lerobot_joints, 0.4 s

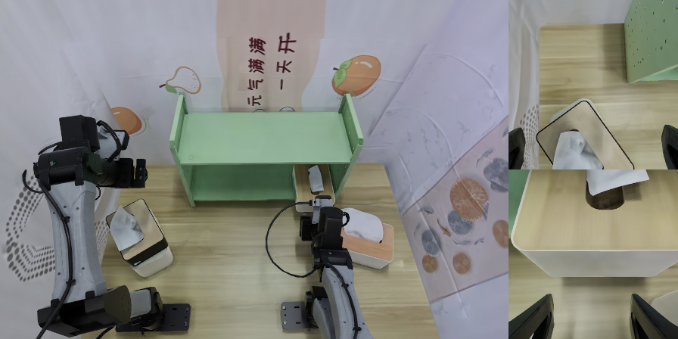R joints -4 44 17 -12 -3 -3, 264 -241 104, 78 -1 -63, 0 -100 1, 58. L joints 12 77 99 -82 7 11, 281 271 327, 51 -1 -86, -1 -100 0, 98. Camera -135 -37 951, 57 -2 -82, -2 -100 1
{"right_j1.pos": -4.5, "right_j2.pos": 44.1, "right_j3.pos": 16.9, "right_j4.pos": -11.6, "right_j5.pos": -3.4, "right_j6.pos": -3.0, "right_grip.pos": 59, "left_j1.pos": 12.3, "left_j2.pos": 76.7, "left_j3.pos": 98.9, "left_j4.pos": -82.5, "left_j5.pos": 6.6, "left_j6.pos": 11.3, "left_grip.pos": 100}

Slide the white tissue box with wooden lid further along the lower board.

{"right_j1.pos": -7.2, "right_j2.pos": 60.0, "right_j3.pos": 23.1, "right_j4.pos": -0.1, "right_j5.pos": -6.1, "right_j6.pos": -4.9, "right_grip.pos": 60, "left_j1.pos": 12.3, "left_j2.pos": 76.7, "left_j3.pos": 98.9, "left_j4.pos": -82.5, "left_j5.pos": 6.6, "left_j6.pos": 11.3, "left_grip.pos": 100}
